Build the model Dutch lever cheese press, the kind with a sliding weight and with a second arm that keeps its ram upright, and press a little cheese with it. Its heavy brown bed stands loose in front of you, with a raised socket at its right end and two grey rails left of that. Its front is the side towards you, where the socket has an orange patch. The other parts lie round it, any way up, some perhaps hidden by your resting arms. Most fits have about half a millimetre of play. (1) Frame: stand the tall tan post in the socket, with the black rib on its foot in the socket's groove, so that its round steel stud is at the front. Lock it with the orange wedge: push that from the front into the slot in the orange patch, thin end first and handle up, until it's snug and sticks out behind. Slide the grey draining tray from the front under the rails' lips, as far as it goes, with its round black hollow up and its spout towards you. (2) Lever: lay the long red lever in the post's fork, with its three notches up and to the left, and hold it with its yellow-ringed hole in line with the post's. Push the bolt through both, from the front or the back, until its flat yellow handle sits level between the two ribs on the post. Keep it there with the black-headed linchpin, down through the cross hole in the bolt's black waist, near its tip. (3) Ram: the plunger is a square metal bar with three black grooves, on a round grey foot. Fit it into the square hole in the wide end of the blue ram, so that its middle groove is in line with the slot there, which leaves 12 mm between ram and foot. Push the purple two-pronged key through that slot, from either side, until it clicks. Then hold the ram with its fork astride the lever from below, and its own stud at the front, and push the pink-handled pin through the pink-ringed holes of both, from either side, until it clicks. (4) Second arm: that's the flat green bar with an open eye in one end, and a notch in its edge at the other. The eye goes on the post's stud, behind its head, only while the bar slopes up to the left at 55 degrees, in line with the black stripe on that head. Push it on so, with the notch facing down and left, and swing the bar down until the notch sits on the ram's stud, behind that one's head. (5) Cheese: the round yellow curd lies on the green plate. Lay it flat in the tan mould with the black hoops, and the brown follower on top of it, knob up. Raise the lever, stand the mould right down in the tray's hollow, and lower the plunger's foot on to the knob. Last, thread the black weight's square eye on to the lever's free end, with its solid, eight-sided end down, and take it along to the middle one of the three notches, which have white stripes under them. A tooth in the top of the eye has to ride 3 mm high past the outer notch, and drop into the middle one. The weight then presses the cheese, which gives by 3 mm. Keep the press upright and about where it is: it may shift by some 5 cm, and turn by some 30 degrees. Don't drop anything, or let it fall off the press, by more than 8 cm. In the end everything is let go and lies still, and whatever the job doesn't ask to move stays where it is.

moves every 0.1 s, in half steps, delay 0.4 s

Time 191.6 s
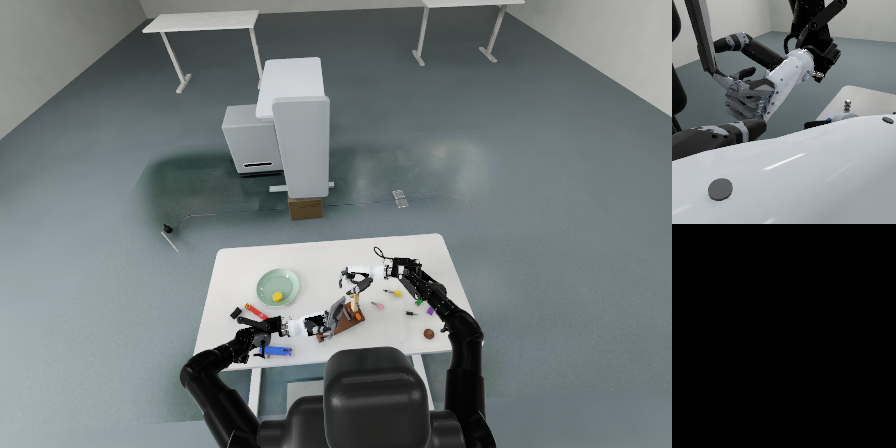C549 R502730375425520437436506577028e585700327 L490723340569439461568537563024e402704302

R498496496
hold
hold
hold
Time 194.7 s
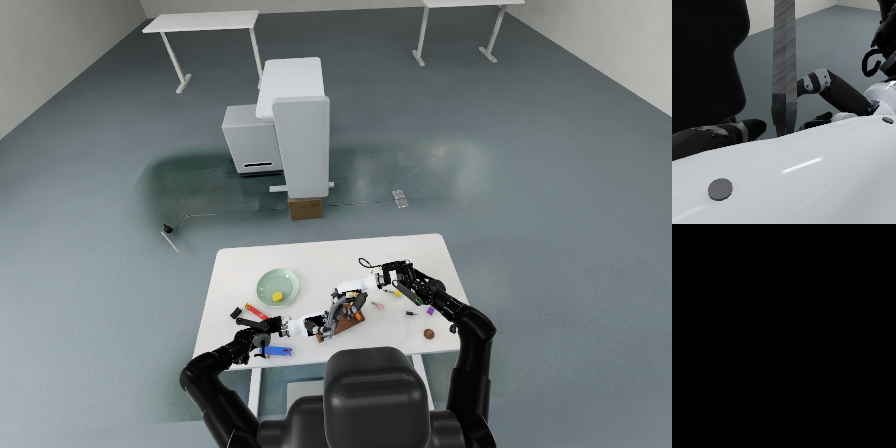C549 R498722350449530419417508555028e589690325 L490723340569439461568537563024e401705301

R500502502502500498486
R500500502500500500495
hold
hold
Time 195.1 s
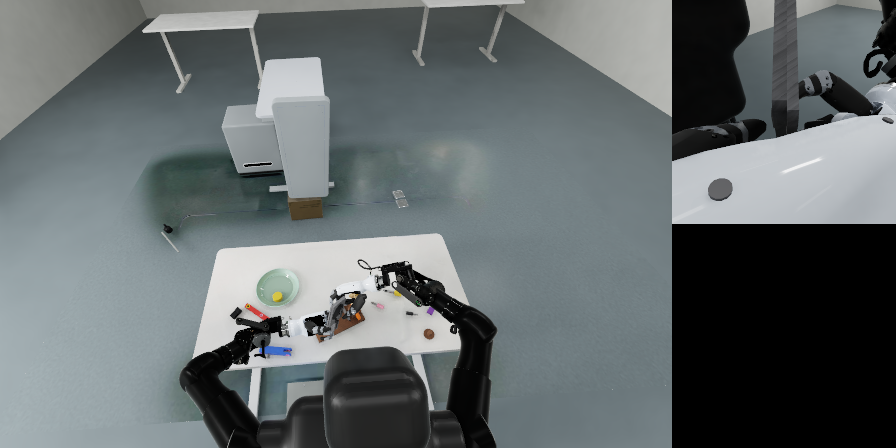C549 R497722349449530419417509555027e590690325 L490723340569439461568537563024e401706301

hold
R500502500500500500494
R500502500500500500494
hold
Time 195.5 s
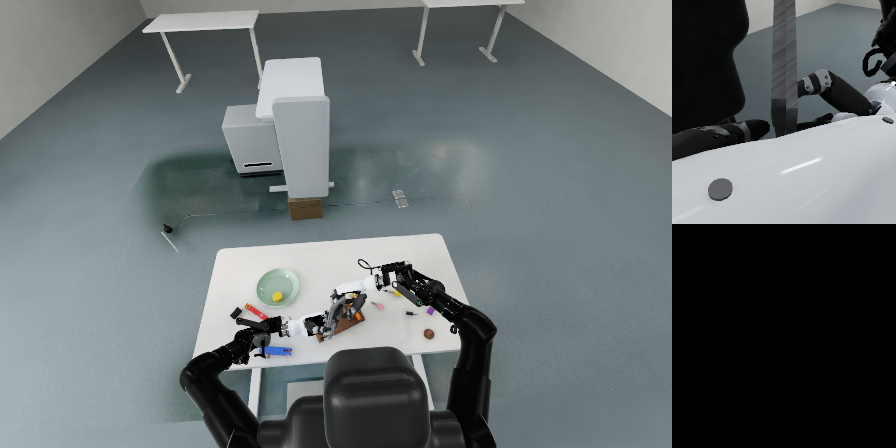C549 R497722349449530419417509555018e590690325 L490723340569439461568537563024e401706301

hold
hold
hold
R500500500500502500491
R500500500500500500491
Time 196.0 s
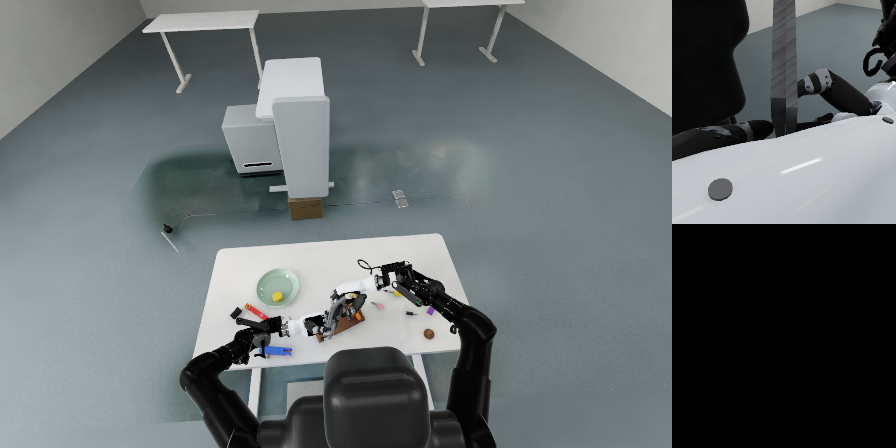C549 R497722349449530419417509555012e590690325 L490723340569439461568537563024e401706301

hold
hold
hold
hold
hold
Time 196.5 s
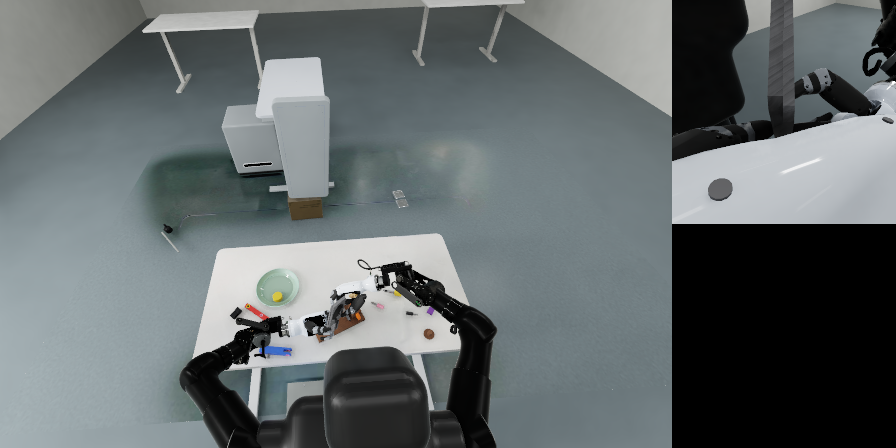C549 R497722349449530419417508555009e590690325 L490723340569439461568537563024e401706301

hold
hold
L500500500500500500514
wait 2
L500500500500500500493
L500500500500500500492
hold
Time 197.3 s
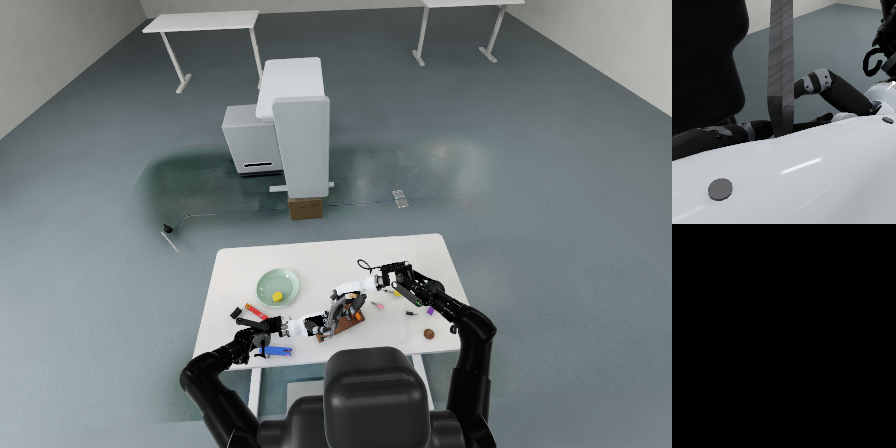C549 R497722349449530419417509555009e590690325 L490723340569439461568537563025e401706301

hold
hold
hold
L500500500500500500509
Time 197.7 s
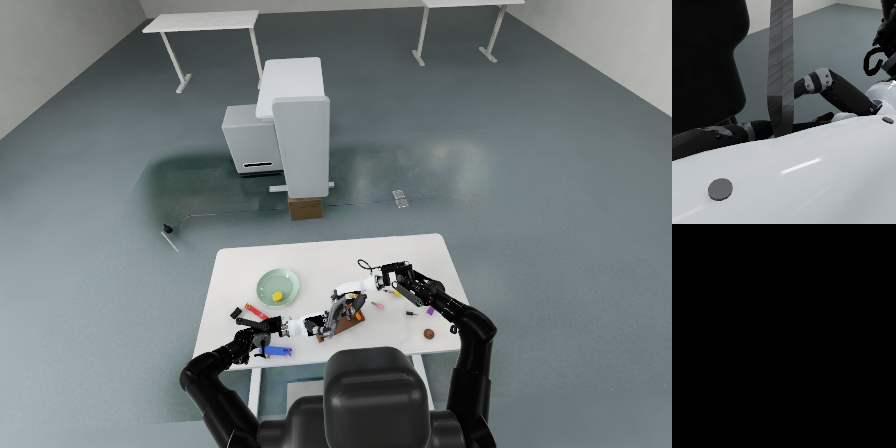C549 R497722349449530419417509555008e590690325 L490723340569439461568537563026e401706301

L500500500500500500509
hold
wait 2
L500500500500500500522
L500500500500500500522
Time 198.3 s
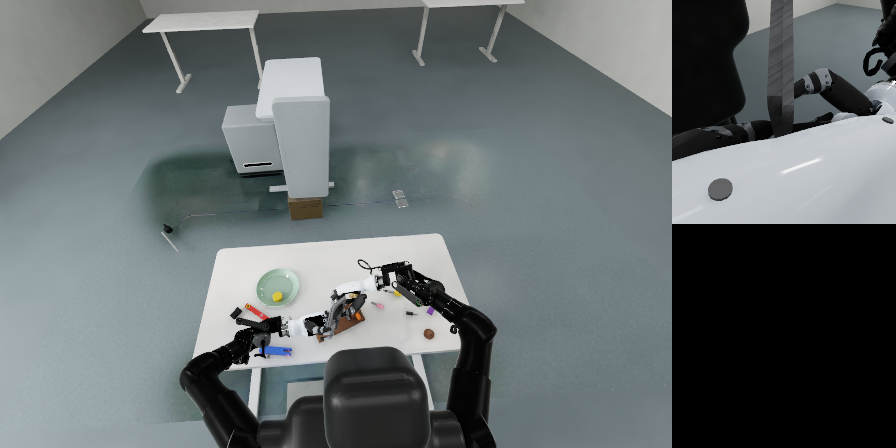C549 R497722349449530419417509555008e590690325 L490723340569439461568537563026e401706301

L500500500500500500511
hold
hold
hold
hold
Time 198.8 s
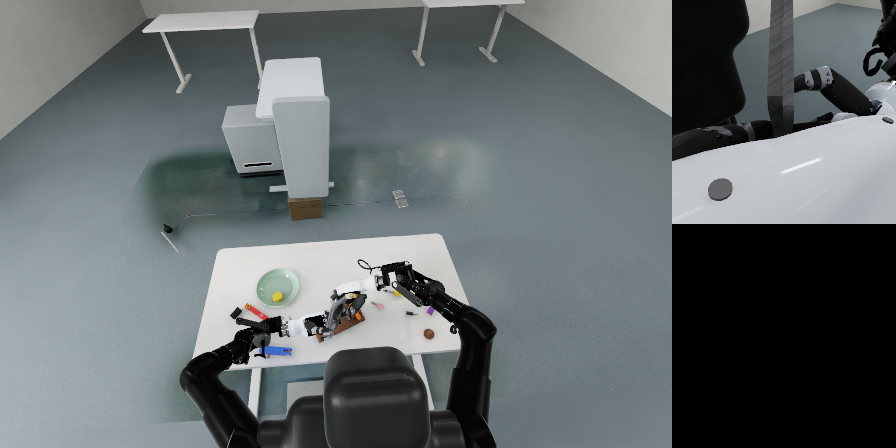C549 R497722349449530419417509555008e590690325 L490723340569439461568537563044e401706301

L498502502
L496502502
L492514499
L490524497
L490528497
L494516498
Re500488500 L494518498
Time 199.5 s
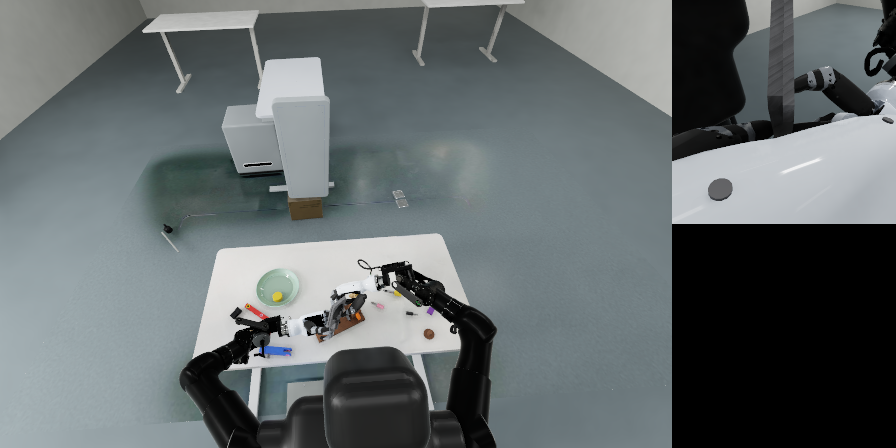C549 R497722349449530419417509555008e590690325 L489724340569439461568536563045e401706301

Re500486500 L490522495e501528488
R498494500 L490528495e501532484
L492524495
R500488500 L498510498
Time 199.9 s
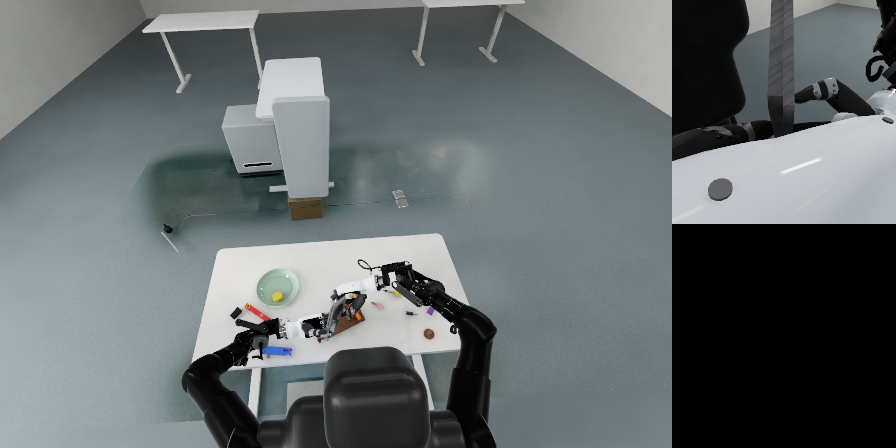C549 R497723349449530419417509555008e590690325 L487728340569439461568537563045e402709300

R502476502
R502470502
R500472502
R500474500
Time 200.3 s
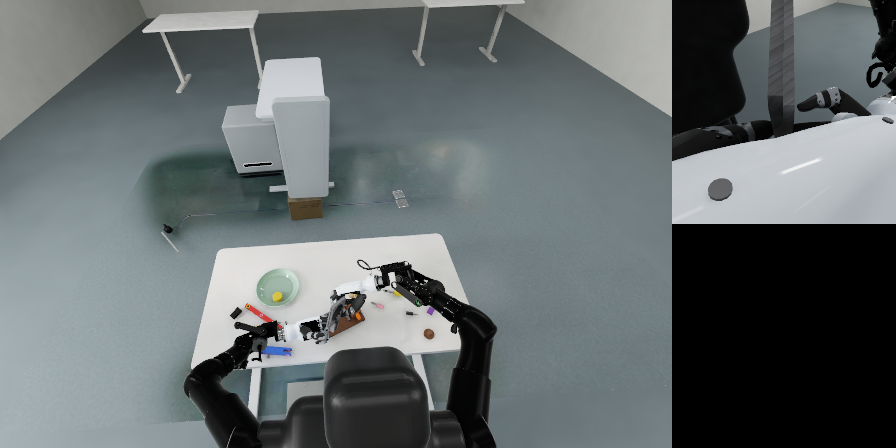C549 R497722349449530419417509555008e589688325 L486732340569439461568537563045e402713298

R500476500
R500480502e498472496
R500482502e498472496 Le499510492
R500480502 Le499510492
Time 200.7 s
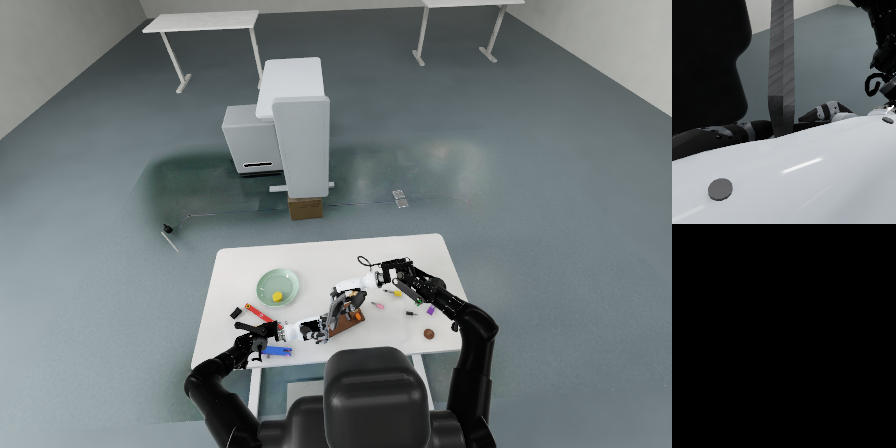C549 R497717349449530419417509555008e589686325 L486733339569439461568537563045e402713298

R500482500 L500506498
R502488502
R500488502 L500496502
R500488502
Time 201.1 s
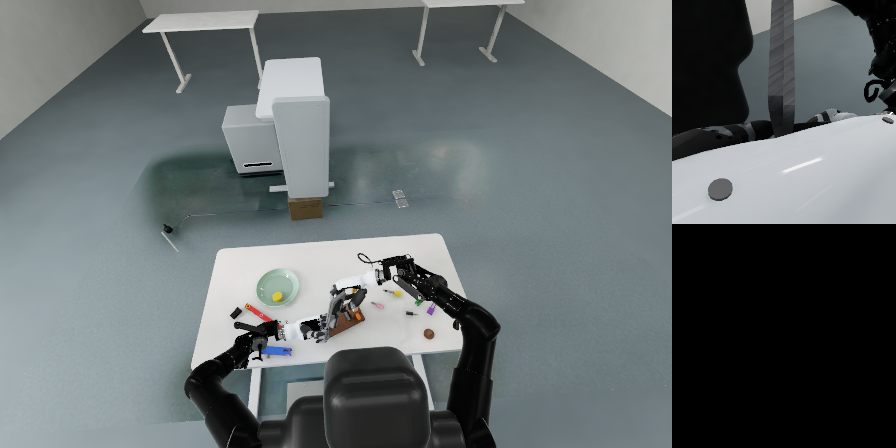C549 R497713349449530419417509555008e589682325 L486732340569439461568536563045e402714298

R500488500e498478496
R500490500e498476496
R500488502
R500488502
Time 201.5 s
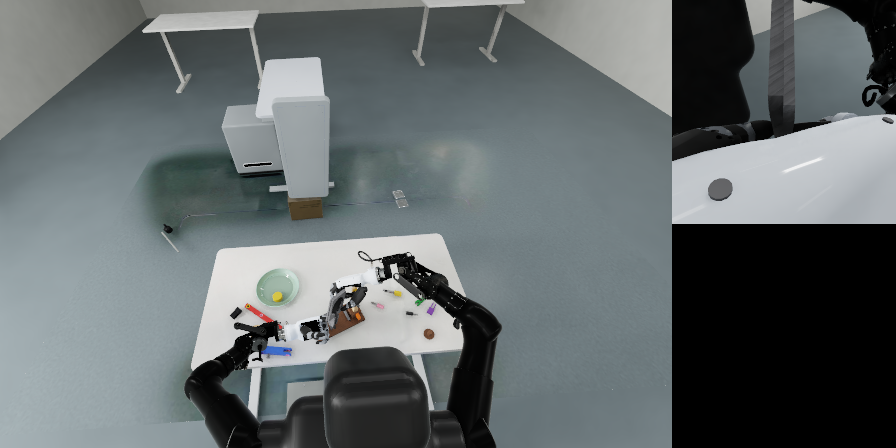C549 R497710349449530419417509555008e589680324 L486732340569439461568537563045e402714297

R502490502
R500490502
R500492502
R500492500
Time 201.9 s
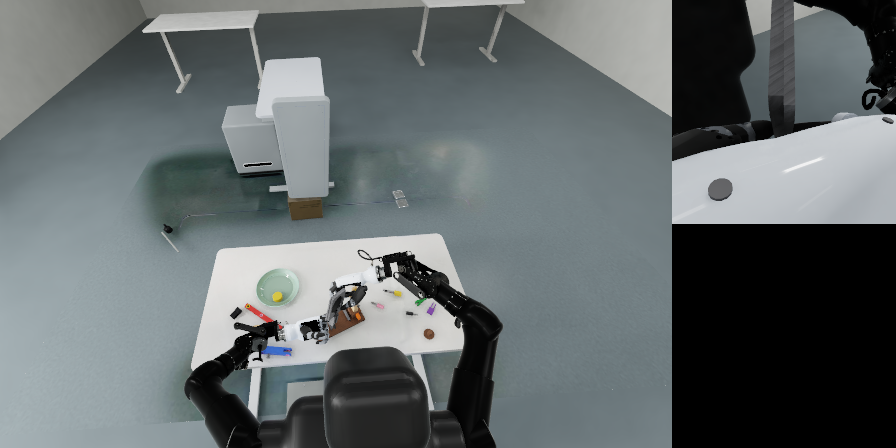C549 R497708349450530419417509555008e588678324 L486732340569439461568537563045e402714297

R500490500
R500490502
R500490502e496480496
R500494502e498482496
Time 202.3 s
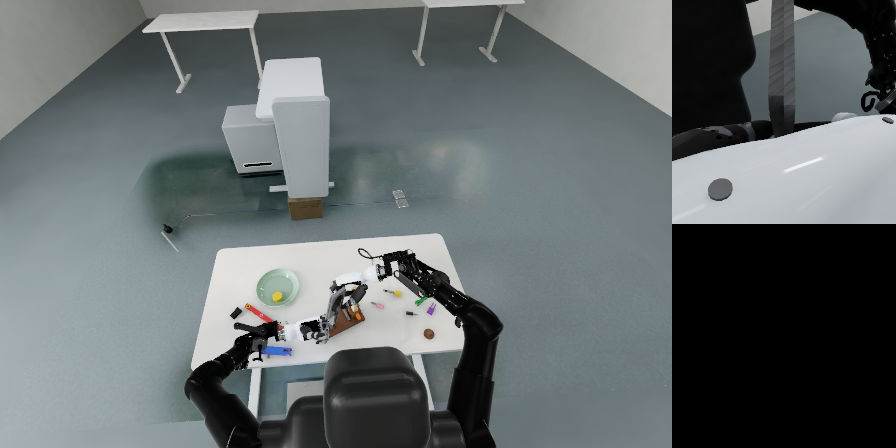C549 R497707349449530419417509555008e588677324 L486732339569439461568537563045e402714297

R500496500
hold
hold
hold
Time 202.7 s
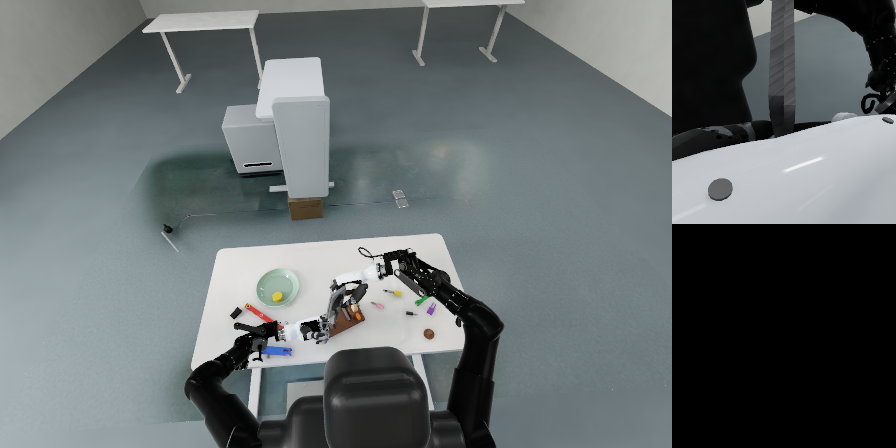C549 R497705349449530419417509555008e588675323 L486732339569439461568537563045e402714297

hold
hold
R496506502502502500496e502504500
R484526505510502505496e504524506
R471548508517502509496e505552512
